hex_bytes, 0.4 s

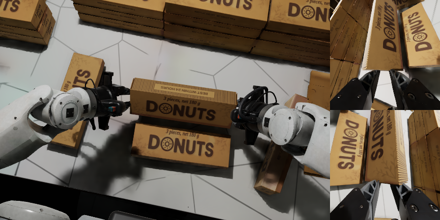R 193 941 254, -36 85 37, 14 -35 93, 20. L -100 943 292, 57 76 31, -13 45 -88, 21. Camera 1073, 0 96 26, 100 0 0

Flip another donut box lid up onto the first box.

8247CA7DA8A57F0853C148378377DE75D80D797BFC
